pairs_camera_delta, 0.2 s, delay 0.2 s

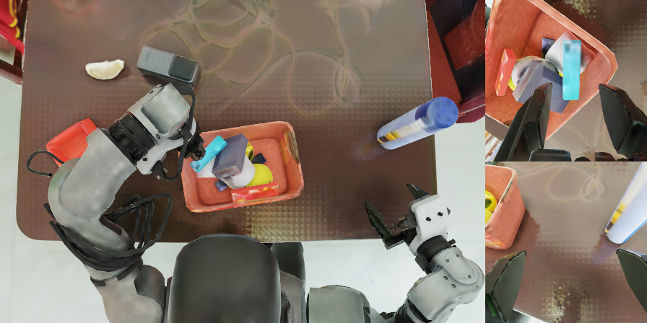R 268 66 688, -34 -65 68, 93 -35 12, 82. L -94 -27 706, 11 28 95, -63 -72 29, 42. Camera 849, 1 -12 -99

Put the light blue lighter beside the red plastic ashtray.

L: position x=+10 y=+15 z=+52 rotation rx=+1.0 ry=+1.7 rz=-1.1 grip=-6
